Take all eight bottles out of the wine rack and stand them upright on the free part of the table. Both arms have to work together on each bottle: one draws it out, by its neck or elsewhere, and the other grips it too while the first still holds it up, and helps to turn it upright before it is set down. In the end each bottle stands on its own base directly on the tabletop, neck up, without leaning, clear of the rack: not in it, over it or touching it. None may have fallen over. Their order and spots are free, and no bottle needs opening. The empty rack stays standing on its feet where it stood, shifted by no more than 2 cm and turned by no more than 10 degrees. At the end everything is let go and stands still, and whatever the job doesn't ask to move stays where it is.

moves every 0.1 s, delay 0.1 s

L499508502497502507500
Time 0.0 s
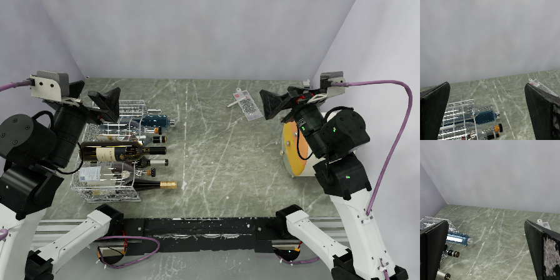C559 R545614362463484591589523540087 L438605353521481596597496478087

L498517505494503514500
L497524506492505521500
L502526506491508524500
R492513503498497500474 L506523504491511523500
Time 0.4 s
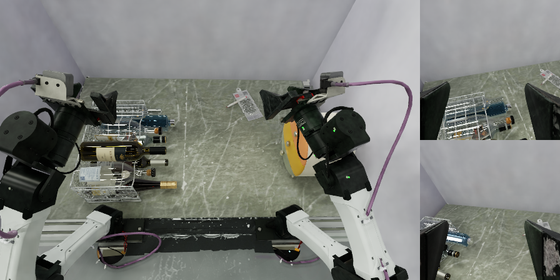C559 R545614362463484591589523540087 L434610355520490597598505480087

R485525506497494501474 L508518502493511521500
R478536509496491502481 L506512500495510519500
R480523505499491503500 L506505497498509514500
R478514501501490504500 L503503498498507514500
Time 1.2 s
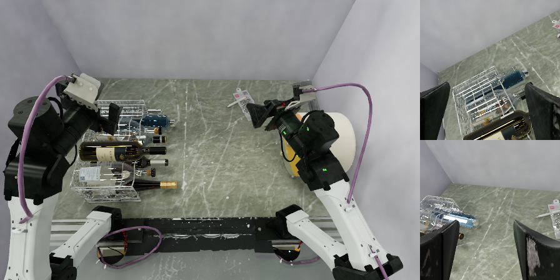C559 R536638368452497588583529547061 L435623358531515594588533466087

R474510502502487506500 L499504500498505514500
R470519504501486506500 L498506501498505515500
R475515503500488505500 L499502500499505512500
R474514503500487505500 L499503501499505512500
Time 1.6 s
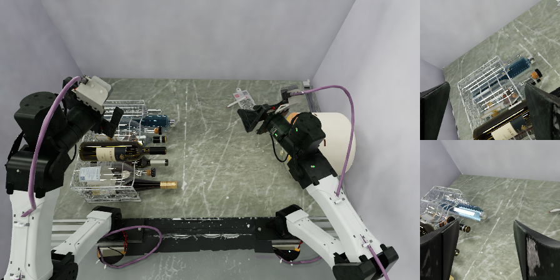C559 R529647370444500583578533553061 L434628359532524592582542461087

R474512502501486506500 L498503501498505513500
R471517502501485506500 L498505501498505515500
R476511501502488506500 L499501501499504512500
R475511502501487506500 L498503501499504513500
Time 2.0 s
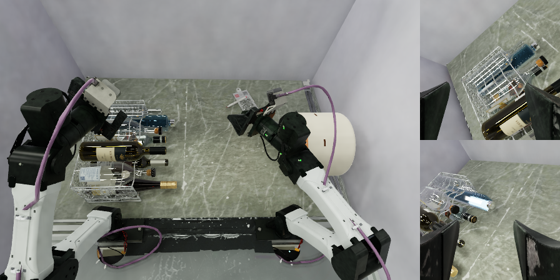C559 R523658373436504577572539558061 L434632360532532589575549456087

R473510501502486507500 L497503501498504514500
R469516503501484507500 L496505502498504515500
R475512501501486505500 L497501502499503512500
R474512500500485506500 L496504502499503513500
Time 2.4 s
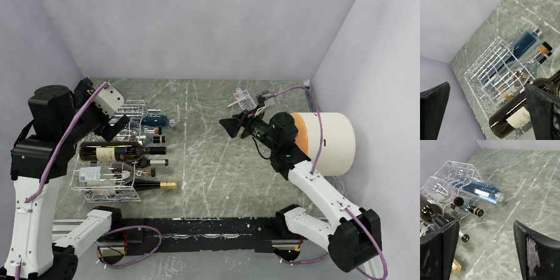C559 R516668376428507569565545562061 L433636361531540586567556450087

R472508500501484507500 L496505502498503514500
R469514501500482507500 L496506503498504516500
R466523502497480507500 L495510504496504518500
R465522500497479507500 L494511505496504519500
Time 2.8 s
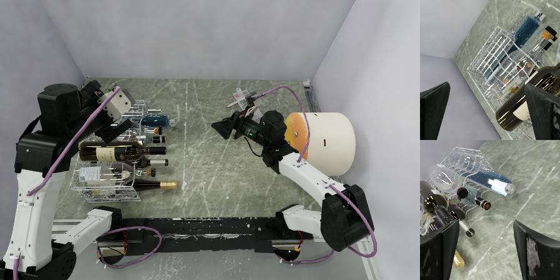C559 R509676378420509559555551566061 L433640362528548583557561445087

R468514499499480508500 L494509504497504518500
R467510498499478508500 L493510504497504519500
R466506499499477509500 L492512504496504521500
R470496500502480509500 L493510503496503518500
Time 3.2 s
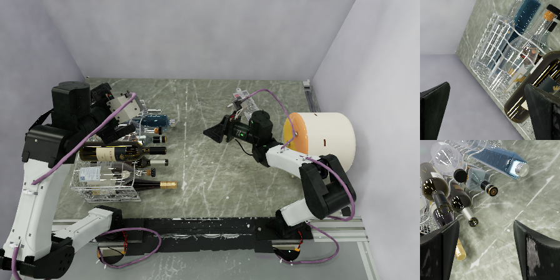C559 R502688379412512546543560567061 L432645363523556579545566440087

R468495500501479509500 L493515504494504520500
R467495499500477510500 L491518505493504521500
R464497500498474510500 L491521505493505524500
R466501499496474509500 L491523505493505524500
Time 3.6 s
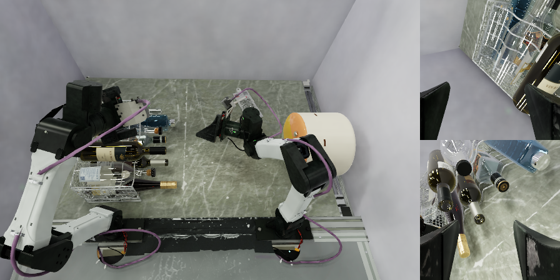C559 R492695382404509527525568569061 L431650365515566574527569433087

R475496495498478508500 L492519503494503520500
R478489494501483507500 L492513503495502516500
R480485494503488506500 L492509502497501513500
R480486496504490505500 L493507501498501511500
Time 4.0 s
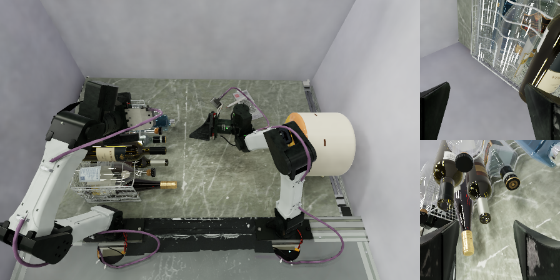C559 R486699382401505512512574566061 L429656367506572569513568428087

R481489497504492504500 L495507500498501509500
R484492498503494503500 L496506501498501508500
R486492499503495503500 L496505501498501507500
R487491500503495503500 L496506501497501507500
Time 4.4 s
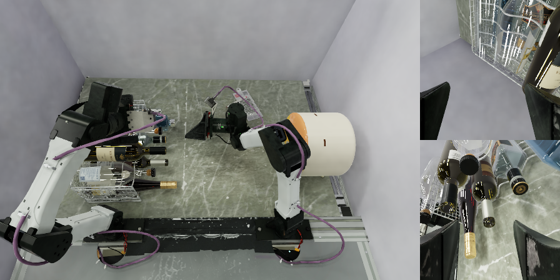C559 R482699381400504507508574567061 L429658367502573568508568427087

R486491500503495503500 L497506500497501507500
R487492500503496503500 L497506500497501506500
R490491499503496503500 L498505499498501505500
R493490499504497503500 L497503498499500503500
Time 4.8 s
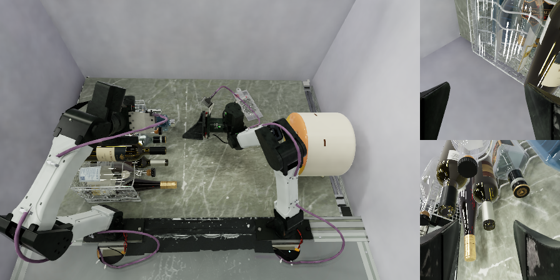C559 R480700381400504505506575566061 L428659368499575566504566425087

R494489500504497503500 L498502498
R495488500505497503500 L498501498
R495488500504497502500 L498500499
R495489500504498502500 L498500499
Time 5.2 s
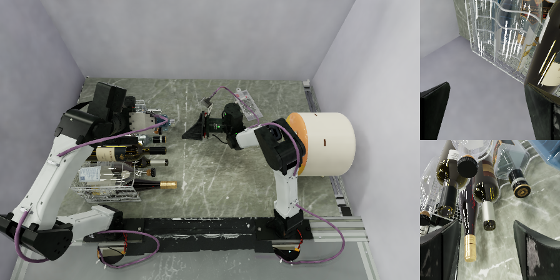C559 R479700382400503505505575566061 L428660368498575566503566425087

R495489500504498502500 L498500499
R495489499504498502500 L499500499
R495489500504498502500 L499500499
R495489500504498502500 L499500499
R495490500504498502500 L499501498
R495490500504498502500
R495489500504498502500
R495489500504498502500
R495489500504498502500
R495489500504498502500
R495489500504498502500
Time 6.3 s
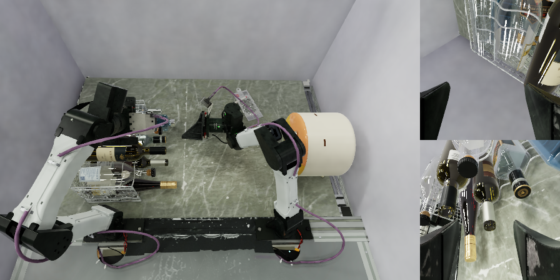C559 R479700382400503505505575566061 L428660367498575566503566425087

R496491499504498502500
R497493499503498501500
R499496498
R500497499
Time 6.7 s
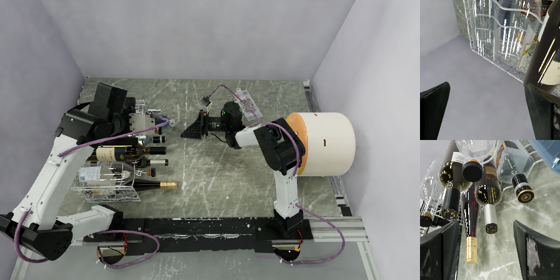C559 R478698382400502503504574568061 L428660367497575566503566425087

R500498499
R500498499
R500498500
R488493496503499502500
R477489493505499502500
R463490495505499502500
R456493499504501502500
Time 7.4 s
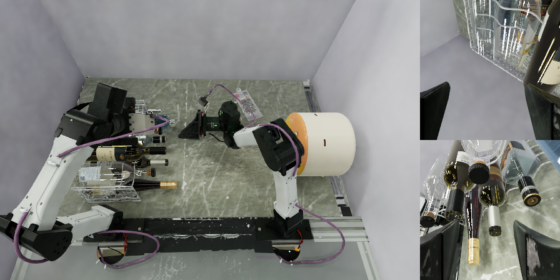C559 R473695378400500499499571570061 L428660367497575566503566425087

R465500506502503501500
R466508509499505499500
R465510510498505498500
R469507511498505498500
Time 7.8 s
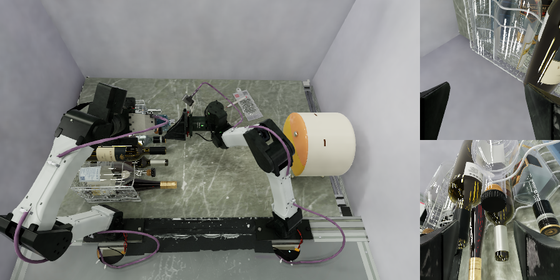C559 R462694378400498498497569572061 L428660367497575566503566425087

R468506508498504498500
R470508507498504498500
R476508509498505498500
R482509508498504498500
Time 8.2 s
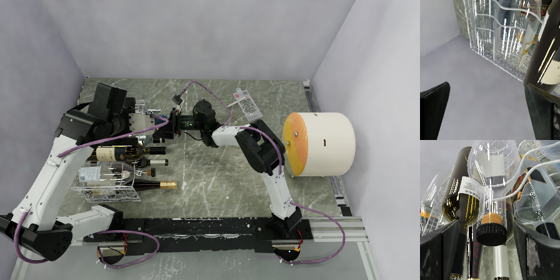C559 R450693379400497498497569572061 L428660367497575566503566425087

R491510507498504497460
R495508508498504498460
R499507508499504498460
R501505506500503499470
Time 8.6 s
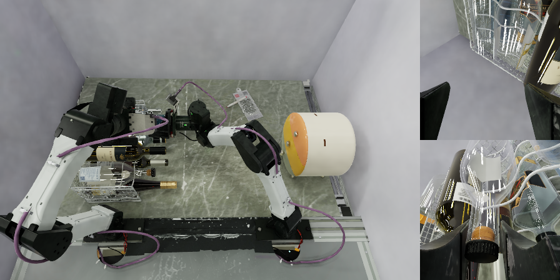C559 R448695379400499499498570571031 L428660367497575566503566425087

R501505506500503499470 L511507508493501499500
R501505506499503499470 L521515515487501498500
R501505506500503499490 L522514515487501498500
R511505507500503499490 L525516518485500496500
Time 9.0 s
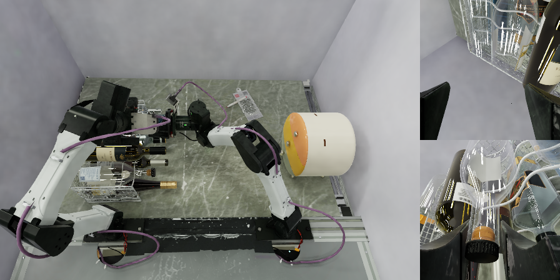C559 R448695379400499499498570571031 L430662369497579561501561421087

R522505507500503499490 L526518515483500495500
R537505508500503498490 L525512513484499493500
R548504507499503498490 L526515513482499493500
R549501507499502498490 L520516507484499493500
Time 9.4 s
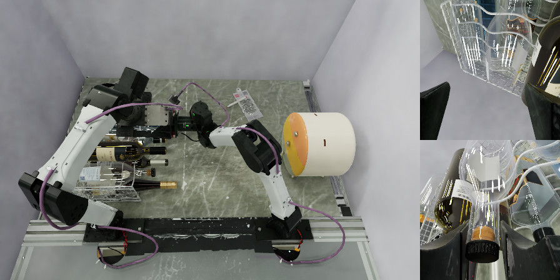C559 R451695380400498500499569572031 L437669376498588547500547412087

R552499507499503498490 L517515503484499493500
R548499505499503498490 L514512501485499494500
R543497505499505498490 L513510501486499494500
R535496506500506498490 L510510501488499495500
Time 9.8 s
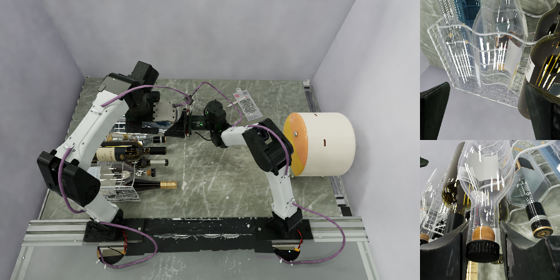C559 R465695380400499501500570571030 L443674379501595532499532405087

R526490506500506499490 L507512500490498495500
R520486506501506499490 L504510500493498495500
R516483507501505500490 L503509502495497496500
R515481507502505500490 L503508502496497496500
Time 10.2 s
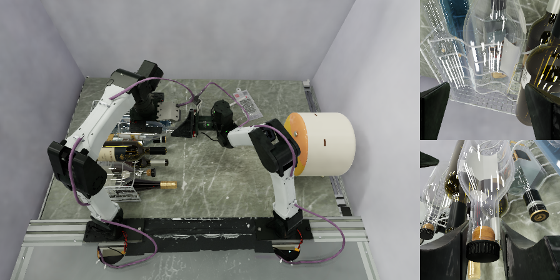C559 R469695380400501501502571570030 L444678379502597525499525403087

R515479508503505501490 L504509503496497496500
R515477508503506501490 L504510503496497496500
R515476508504506502490 L504511504496497497500
R514474508505506502490 L503512504496497497500
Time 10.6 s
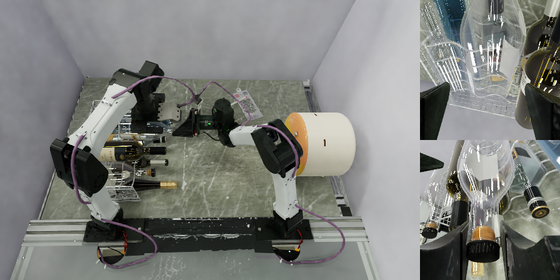C559 R471694380400503501503573568030 L445680380503597522499522403087

R513475508505505503490 L503509504497497497500
R512475509506505503490 L502507503497497496500
R511476509507505504490 L501505501498497497500
R511476509507505504490 L501504501498497497500
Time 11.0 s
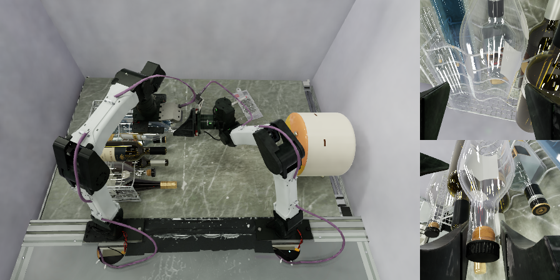C559 R471694380400504502504574567030 L446682380503598521499521402087

R510476508507505504490 L501504501498497497500
R510476508507505504490 L501504500498497497500
R510476508507505504490 L501504500498497497500
R510476508507505504490 L501504501498497497500
R510476509507505504490 L500504500498497497500
R509477508507505504490 L500504500498497497500
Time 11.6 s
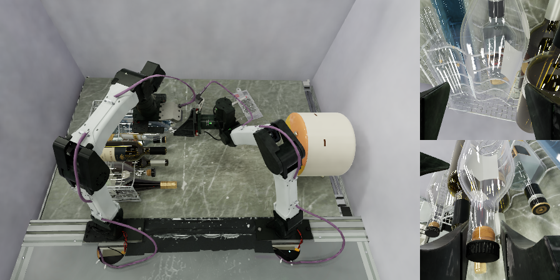C559 R472693380400504502504574567030 L446682381503598521499521402087

R506478508507505504490 L501504500498497497500
R504480507507504504490 L500504500498497497500
R503481506506504504490 L500504500497497497500
R502482506506503504490 L500504500497497497500
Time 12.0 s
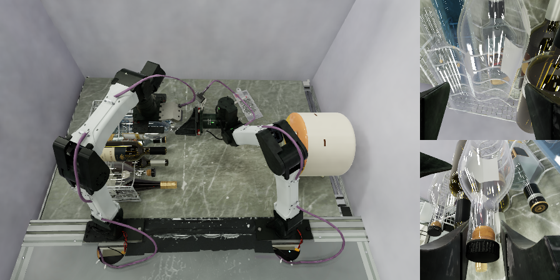C559 R474692380400504503505574567030 L446682381503598521499521402087

R502482506506503504490 L500504500497497497500
R502482506506503504490 L500504500498497497500
R502482506506503504490 L500504500498497498500
R502482506506503504490 L500503500498498498500
R502482506506503504490 L501503499498498498500
R501484506506503503490 L501503499498498498500
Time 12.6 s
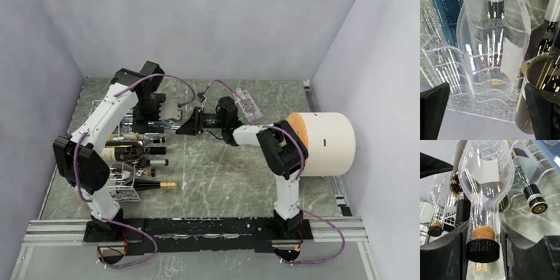C559 R474691381400504504505573568030 L446682381504598521500521402087

R500486504505502503490 L501503500498498498500
R499490502504501502490 L501503500498498498500
R498494500503500502490 L501503500
R498496499503500501490 L500502500
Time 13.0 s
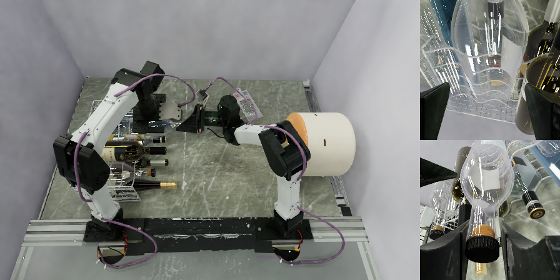C559 R475689382400502507506572569031 L446682381504598521500521402087

R498497499
R498498498
R498499498
R498500498
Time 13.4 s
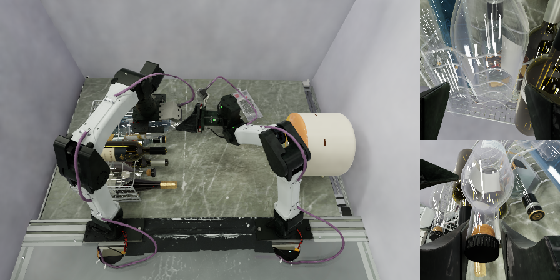C559 R475688382400501507506571570030 L446683381504598520501520402087

R498500498
R498500498
R498500498
R498500498
